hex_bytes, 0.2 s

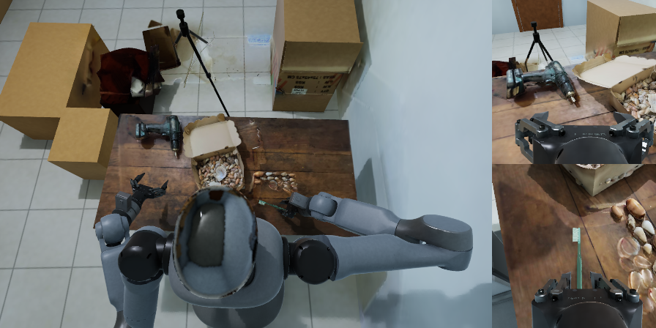R 151 1185 225, -41 90 16, 35 -1 94, 31. L -376 1055 330, 22 58 79, 96 3 -29, 103. Camera 1211, 0 94 34, 100 0 0

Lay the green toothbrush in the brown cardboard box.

7F67FD86A800800800B5F800800800800800800000
